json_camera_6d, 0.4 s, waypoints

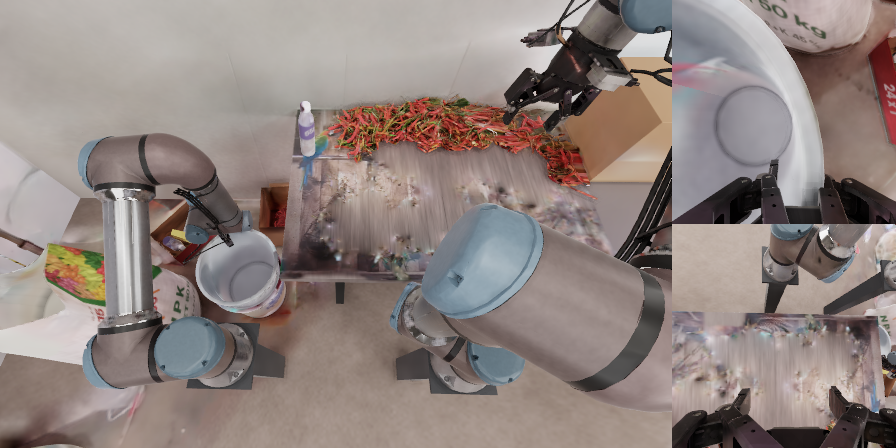R 384 -201 624, -16 52 84, -99 -11 -12, 87. L -467 75 1337, 8 56 82, -60 -63 49, 33. Camera 1590, -1 -46 -89
{"right": {"position": [0.384, -0.201, 0.624], "rotation": [-0.030, 0.847, -0.531, -0.987, -0.109, -0.118], "gripper": 0.087}, "left": {"position": [-0.467, 0.075, 1.337], "rotation": [-0.793, 0.537, -0.287, -0.604, -0.631, 0.487], "gripper": 0.033}}

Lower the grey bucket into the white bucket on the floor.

{"right": {"position": [0.384, -0.201, 0.624], "rotation": [-0.030, 0.847, -0.531, -0.987, -0.109, -0.118], "gripper": 0.088}, "left": {"position": [-0.469, 0.061, 1.314], "rotation": [-0.793, 0.537, -0.287, -0.604, -0.632, 0.486], "gripper": 0.060}}
